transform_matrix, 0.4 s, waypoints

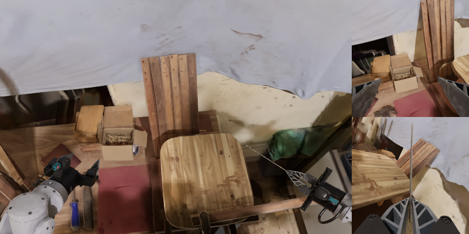R 293 -322 113, 72 65 -24, 67 -58 46, 2. L 357 293 151, 78 -24 -57, -28 -96 2, 83. Camera 23 35 974, 49 -2 -87, -6 -100 -1
right matrix: -0.164 0.674 0.720 0.293 0.493 -0.577 0.652 -0.322 0.855 0.462 -0.237 0.113; gripper: 0.002
left matrix: 0.552 -0.284 0.784 0.357 -0.149 -0.959 -0.242 0.293 0.820 0.016 -0.572 0.151; gripper: 0.083

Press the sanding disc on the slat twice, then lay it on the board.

right matrix: -0.480 0.595 0.645 0.322 0.658 -0.242 0.713 -0.284 0.581 0.766 -0.275 0.105; gripper: 0.000
